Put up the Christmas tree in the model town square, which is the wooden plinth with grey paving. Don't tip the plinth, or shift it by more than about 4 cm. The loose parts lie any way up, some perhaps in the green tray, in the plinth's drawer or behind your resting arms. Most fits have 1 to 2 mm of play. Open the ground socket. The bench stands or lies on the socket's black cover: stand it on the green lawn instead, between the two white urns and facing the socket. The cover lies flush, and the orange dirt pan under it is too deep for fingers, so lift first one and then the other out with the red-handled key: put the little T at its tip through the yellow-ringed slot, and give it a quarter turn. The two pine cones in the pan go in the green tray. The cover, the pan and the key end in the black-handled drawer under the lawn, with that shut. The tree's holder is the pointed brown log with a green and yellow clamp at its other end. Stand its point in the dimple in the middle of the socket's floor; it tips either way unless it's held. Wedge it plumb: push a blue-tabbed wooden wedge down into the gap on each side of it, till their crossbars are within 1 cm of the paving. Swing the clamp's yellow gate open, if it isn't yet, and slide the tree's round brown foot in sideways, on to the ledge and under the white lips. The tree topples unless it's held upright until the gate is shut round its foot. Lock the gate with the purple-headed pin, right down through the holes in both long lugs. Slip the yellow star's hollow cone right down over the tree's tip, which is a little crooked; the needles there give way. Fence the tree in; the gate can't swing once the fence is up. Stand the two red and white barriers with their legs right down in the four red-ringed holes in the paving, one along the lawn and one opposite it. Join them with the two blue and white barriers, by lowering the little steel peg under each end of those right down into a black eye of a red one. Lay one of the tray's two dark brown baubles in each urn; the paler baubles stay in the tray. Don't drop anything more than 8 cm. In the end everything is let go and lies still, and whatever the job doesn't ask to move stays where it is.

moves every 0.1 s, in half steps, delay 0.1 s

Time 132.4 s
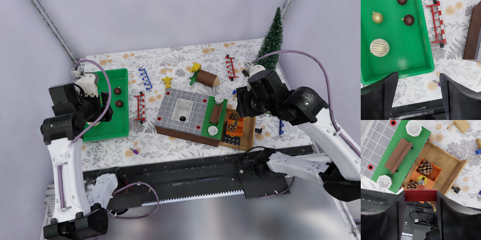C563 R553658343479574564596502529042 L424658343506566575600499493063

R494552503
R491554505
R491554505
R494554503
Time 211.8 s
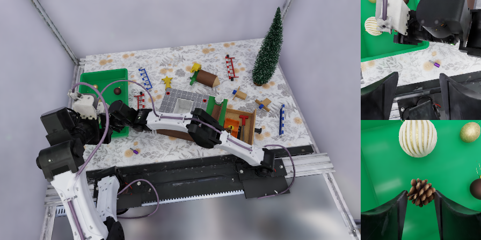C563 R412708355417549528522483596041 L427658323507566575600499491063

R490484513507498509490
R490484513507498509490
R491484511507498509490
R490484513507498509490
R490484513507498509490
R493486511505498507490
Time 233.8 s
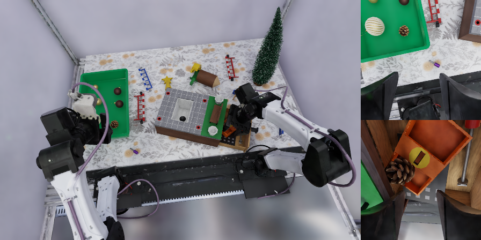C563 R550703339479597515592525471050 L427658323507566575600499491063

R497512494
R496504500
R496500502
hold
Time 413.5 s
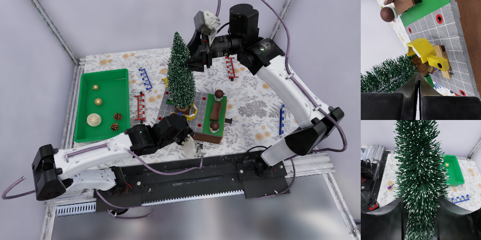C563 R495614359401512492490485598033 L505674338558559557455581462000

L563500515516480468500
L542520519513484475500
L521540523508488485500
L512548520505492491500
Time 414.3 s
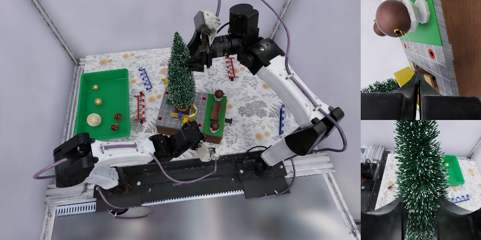C563 R495614359401512492490485598033 L509687342556554563462584462000

L431482518
L431482522504502496500
L437482541506500497500
L442478551509500495500
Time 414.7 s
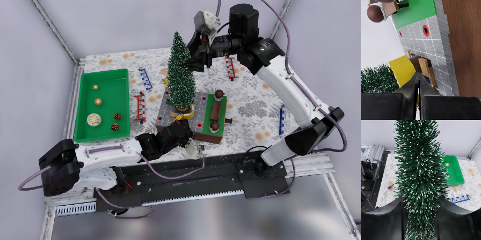C563 R495614359401512492490485598033 L499686344559553561463585462000

L455474557509500493500
L465470560511500491500
L478470552511502491500
L489470543511502491500
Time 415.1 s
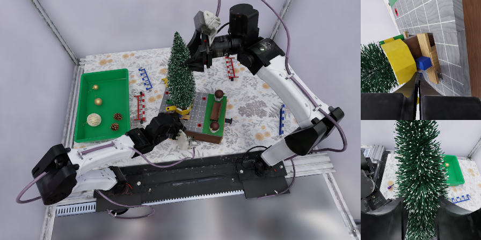C563 R495614359401512492490485598033 L491686352556553563464585461000

L500474530509504491500
L506478521507504493500
L508480519507504493500
L508478519507504493500
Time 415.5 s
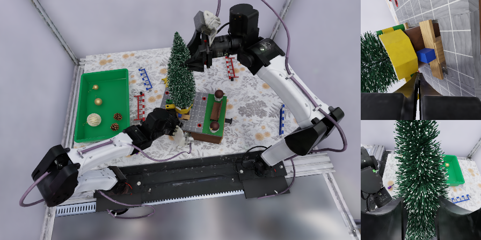C563 R495614359401512492490485598033 L489686355557553563463585461000

L506478521507502493500
L503478523507500493500
L504476521507498493500
L506474519507498493500
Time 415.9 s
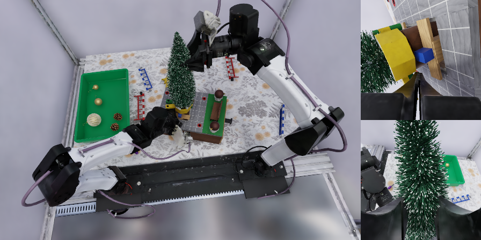C563 R495614359401512491490485598033 L489687356556554562463584461000

L508472515509500493500
L508472515509500493500
L508470515509500493500
L508472515509500493500
L508472515509500493500
L508472515507500493500
L509472511507500493500
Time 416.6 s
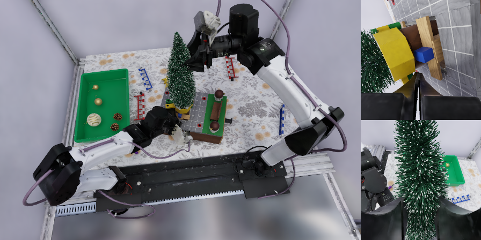C563 R495614359401512491489485598033 L489687357557554563463584461000

L507474509507500493500
L505482505505500495500
L506486503504500496500
L506486503
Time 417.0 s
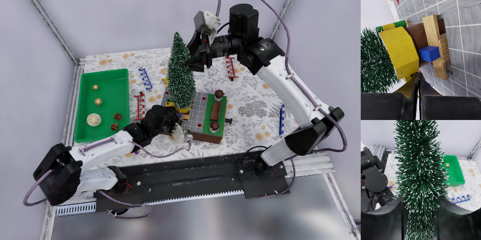C563 R495614359401512491489485598033 L489685357557552563464585462000

L506486503
L506486503
L504488502
L504488502
L504488502
L504490500
L504492500
L502494500
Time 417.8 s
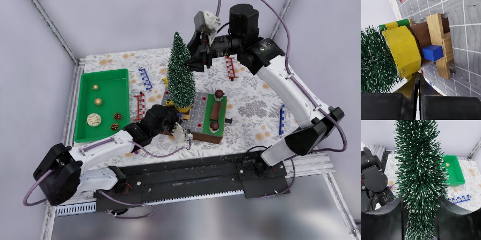C563 R495614359401512491489485598033 L489684358557551565465586463000

hold
L498506496
L497514492
L497518492494502503500
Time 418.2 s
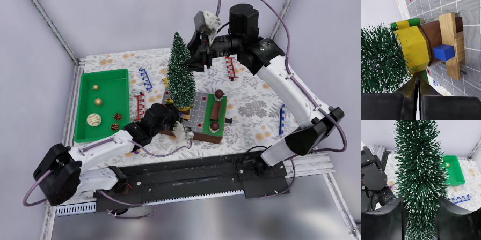C563 R495614359401512491489485598033 L490682359558548566467588465000

L497518492494502503500
L497518492494502503500
L497518492494502503500
L494520481491502507500
L491520471489500509500
L479506455489500509500
L462496445491498509500
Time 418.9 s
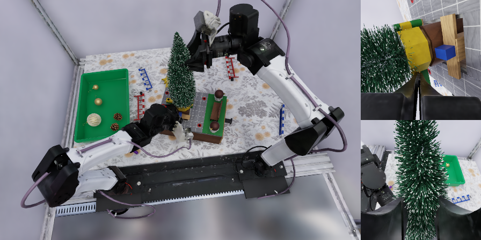C563 R495614359401512491489485598033 L490680357560547565467588466000

L417530420468492528500
L377572397446488550500
L356614388426484568500
L350630388414484576500
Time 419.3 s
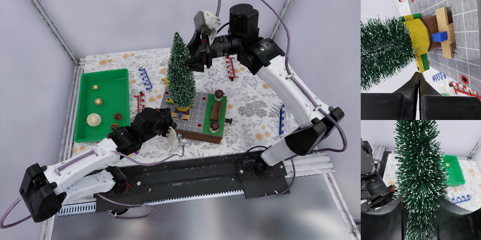C563 R495614359401512491489485598033 L481676346557557559461582458000

L346630385412482580531
L341620380412482580531
L343606379414482578527
L345592377414484576500
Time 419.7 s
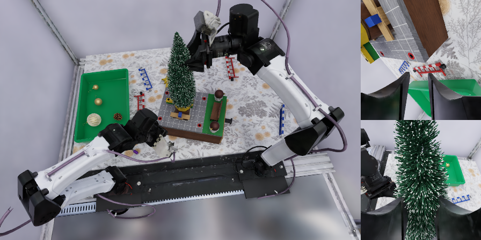C563 R495614359401512491489485598033 L465688334533587538444550433030

L359582385421486571500
L370574392426486566500
L402570422448490548500
L433568450466494534500
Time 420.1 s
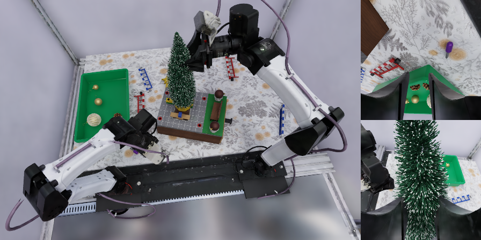C563 R495614359401512491489485598033 L452697324509599512442515420030

L448554460477496525500
L452542460479498524500
L456528465481498522500
L458524467482498520500
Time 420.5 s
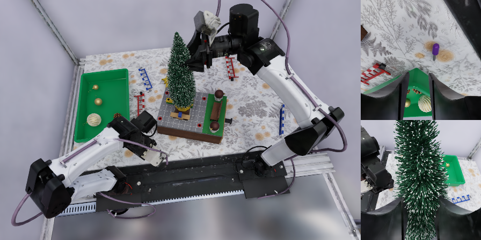C563 R495614359401512491489485598033 L450701322506599509442511419030

L458524467482498520500
L458524465482498520500
L460524465482500520500
L460524465482500520500
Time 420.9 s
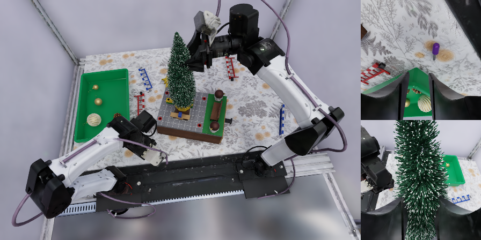C563 R495614359401512491489485598033 L449701322505599509443510419030

L464520467484500520500
L471512474488500515500
L478504483493500511500
L485500490497500508500
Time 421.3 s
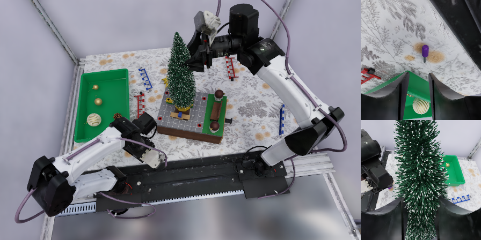C563 R495614359401512491489485598033 L446704319500600502442501418030

L490498497
L496498502
hold
hold
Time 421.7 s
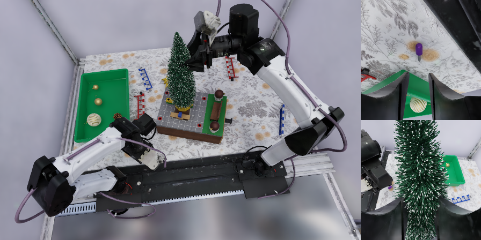C563 R495614359401512491489485598033 L445704318497600501442499418030

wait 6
L507524513505500493500
L511550525507500489500
L505570523505500491500
L504574519505500493500
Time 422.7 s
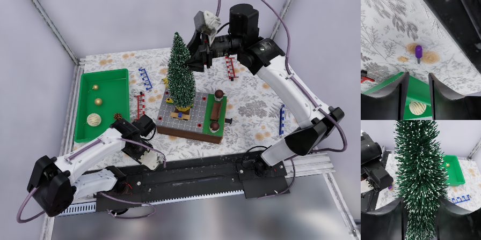C563 R495614359401512491489485598033 L443709319497600502443499418030

L507560513503502494500
L507548509503502494500
L505528505500500496500
L502516500
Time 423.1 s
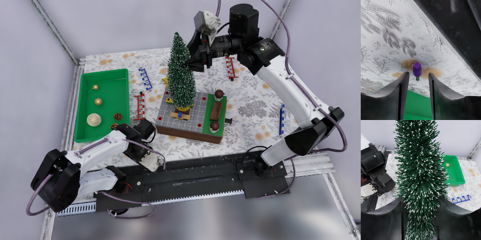C563 R495614359401512491489485598033 L443717319497600501443499418030

L502508498
L502506498
L502504498
L504502500
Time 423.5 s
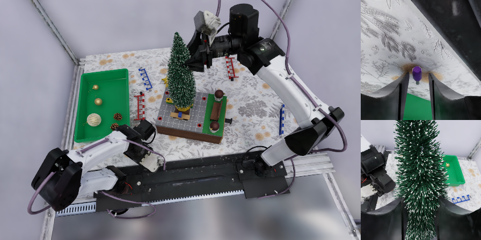C563 R495614359401512491489485598033 L443718319497600502443500418030

hold
hold
hold
hold
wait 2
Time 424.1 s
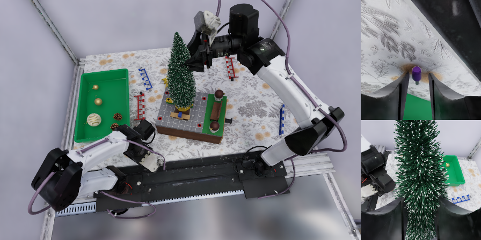C563 R495614359401512491489485598033 L443718319497600501443500418030

hold
hold
hold
hold
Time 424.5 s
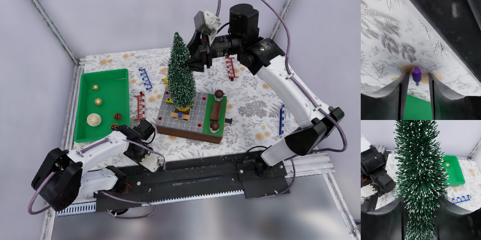C563 R495614359401512491489485598033 L443718319498600501443500418030

L498500500498500500469
L498500500498500502469
L500500500500500502480
L500500500500500502489
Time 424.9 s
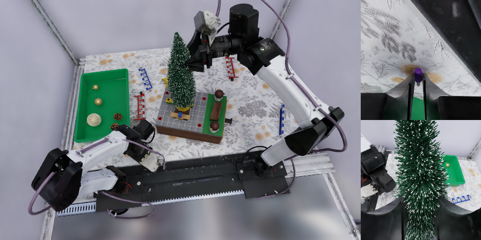C563 R495614359401512491489485598033 L443718319498600501443500418012

L502500500500500500489
L500500500500500502489
L496476498
L491454493497500506490
L494432499500500502490
L501418508504500500490
L499438506
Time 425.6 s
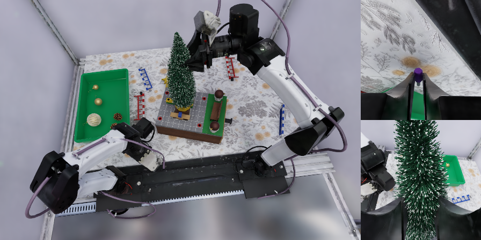C563 R495614359401512491489485598033 L443712320499600502443501418012

L494464497
L489484493
L491490495
L494490499
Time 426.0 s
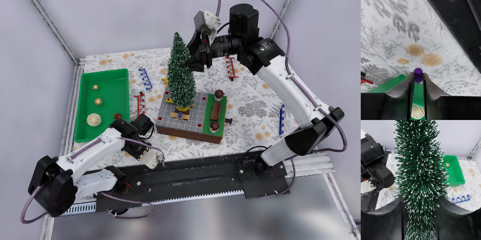C563 R495614359401512491489485598033 L443708319499600501443500418012

L498490502
L498490502
L500490504
L499492506
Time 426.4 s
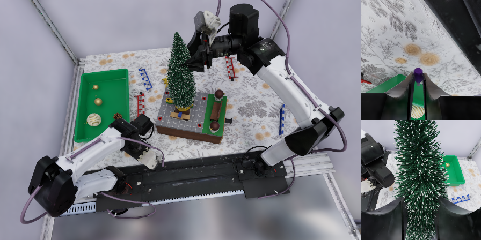C563 R495614359401512491489485598033 L443708319498600501443499418012

L498496504
hold
hold
hold
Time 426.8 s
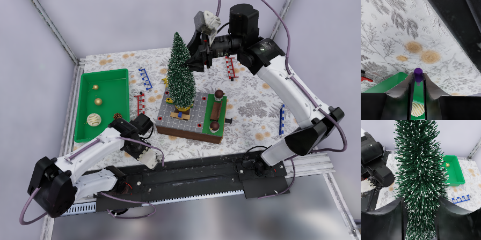C563 R495614359401512491489485598033 L443707320498600502443500418012

hold
L518486516498492482490
L537472531496484463490
L562450554495474437490
L581440564493470421490
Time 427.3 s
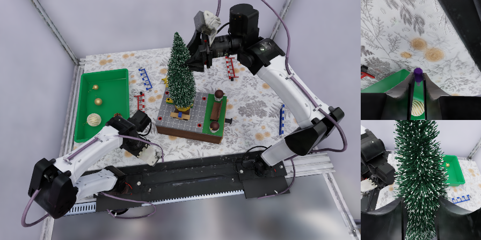C563 R495614359401512491489485598033 L444703324508600504450507413012

L592436569492468410490
L599434568493468407490
L602428576495466403490
L603420583498464401490
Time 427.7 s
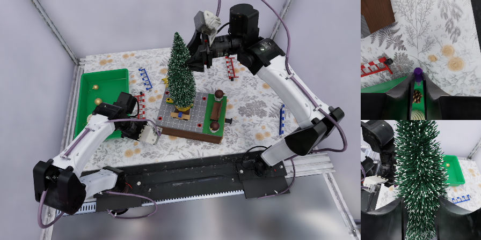C563 R495614359401512491489485598033 L453694334542590507473520406012

L602414591500462399490
L601406597500460397490
L599398602502460396490
L596392606504462396490
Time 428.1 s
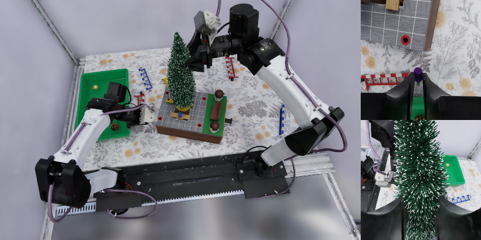C563 R495614359401512491489485598033 L463684347571567521505526403012

L593390596503466394490
L591388583501472393490
L580388570502476402490
L575384563505478406490
